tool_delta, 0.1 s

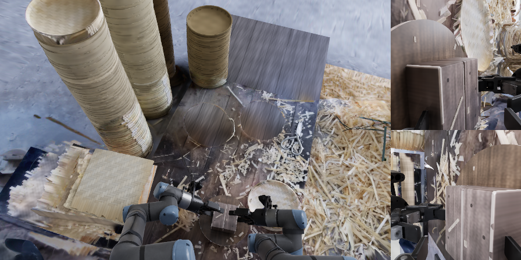R 175 1400 399, -84 51 18, 49 86 -11, 88. L 107 1400 414, 84 51 -17, 50 -86 -10, 88. Camera 1502, 0 85 53, 100 0 0

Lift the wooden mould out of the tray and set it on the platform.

R499502502501500500500 L499497504499500500500
